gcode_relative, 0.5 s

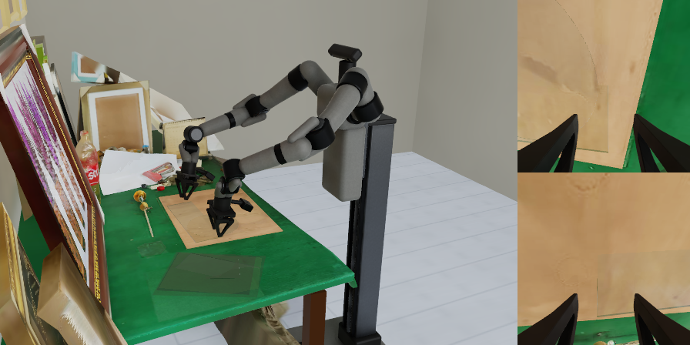R 545 -227 37, 24 18 -95, -15 98 14, 45. L 500 104 37, 13 -14 -98, -9 98 -15, 45. Camera 901 1644 821, -31 -89 -34, -94 33 0

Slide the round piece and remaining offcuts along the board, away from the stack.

T1 G91 G1 X-0.5 Y-0.7 Z-14.9 A-0.2 B-0.3 C0.4 S25.3
T2 G91 G1 X-3.8 Y1.4 Z-18.4 A0.2 B0.3 C-0.4 S25.7
